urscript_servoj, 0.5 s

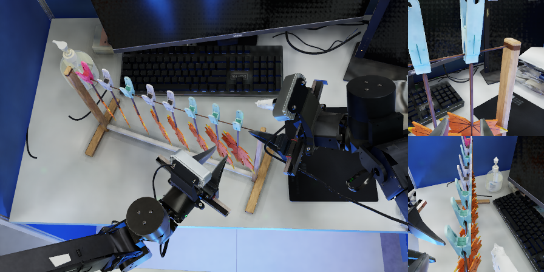R joints 21 73 75 -32 -47 -25, 301 -63 341, 29 89 -36, 95 -31 -1, 50. L joints -57 72 28 46 -20 3, 270 15 246, 81 -59 -2, -59 -81 0, 24. Camera 7 -19 987, 38 8 -92, 5 -100 -6
servoj([0.3609, 1.2816, 1.3135, -0.5498, -0.8183, -0.4386]) # right
rq_move(108) # right
servoj([-0.9863, 1.2515, 0.4811, 0.8050, -0.3502, 0.0588]) # left
rq_move(184) # left

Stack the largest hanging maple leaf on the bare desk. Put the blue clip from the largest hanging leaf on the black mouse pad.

servoj([0.4582, 1.3411, 1.3034, -0.4336, -0.7386, -0.3761]) # right
rq_move(134) # right
servoj([-0.9415, 1.4485, 0.6361, 0.8492, -0.3058, 0.0570]) # left
rq_move(185) # left
